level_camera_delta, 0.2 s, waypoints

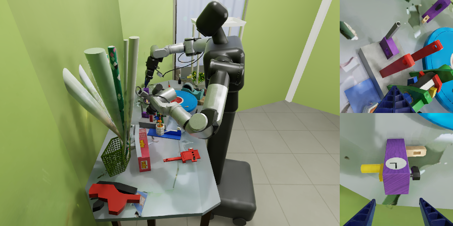R -195 740 1467, -26 97 -4, 15 0 -99, 57. L -111 698 1058, -31 65 69, 59 -44 68, 0. Camera 886, 0 57 82, 100 0 0

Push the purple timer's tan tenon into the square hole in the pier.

R498514500500500500501 L500500500
